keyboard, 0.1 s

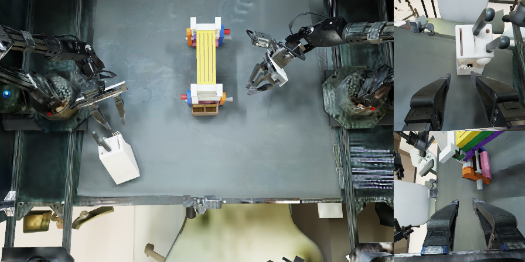R 145 918 295, -72 49 -50, -1 70 71, 22. L -249 950 197, 33 41 -85, -93 0 -36, 35. Camera 1039, -1 98 18, 100 1 0

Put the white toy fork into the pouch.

L> a1 f1 s2
